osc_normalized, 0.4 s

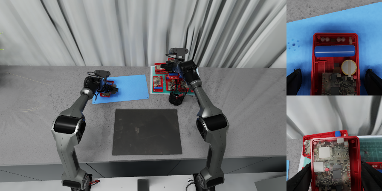R 557 -172 149, 74 6 -67, 1 -100 -7, 60. L 496 219 15, 54 -6 -84, -13 -99 -2, 84. Camera -95 18 821, 56 -2 -83, -1 -100 2

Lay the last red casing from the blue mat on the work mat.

[0.010, 0.002, -0.319, -0.021, 0.123, -0.008, 0.03, 0.000, 0.000, 0.000, 0.000, 0.000, 0.000, -0.69]
